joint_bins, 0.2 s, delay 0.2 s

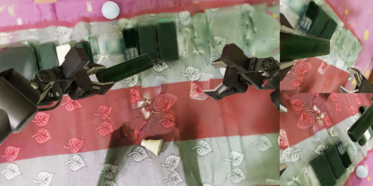R joints -21 -45 46 -79 -18 17 49, 393 -200 124, 9 65 -76, 93 -33 -17, 88. L joints -18 47 -47 -99 34 28 -28, 390 107 175, 25 -71 -66, -86 -48 18, 49. Camera 185 10 1130, 16 0 -99, -1 -100 0

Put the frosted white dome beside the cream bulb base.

126 132 125 131 135 140 126 210 130 124 133 125 133 140 145 15
